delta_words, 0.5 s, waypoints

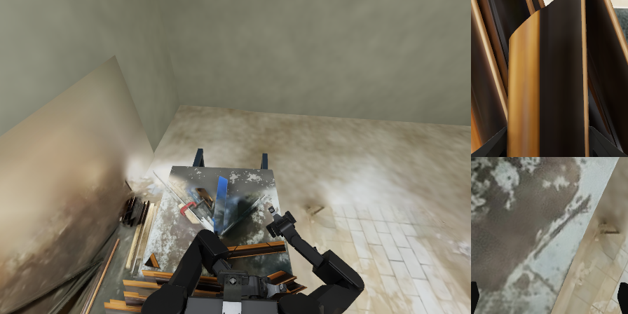R 252 1006 505, 2 81 59, 82 -35 45, 99. L 167 1021 178, 50 87 1, 3 0 -100, 55. Camera 1085, 1 71 70, 100 -2 0

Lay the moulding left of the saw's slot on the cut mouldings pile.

R left 2 down 1 near 1 L away 1 tipaway 0 open 16
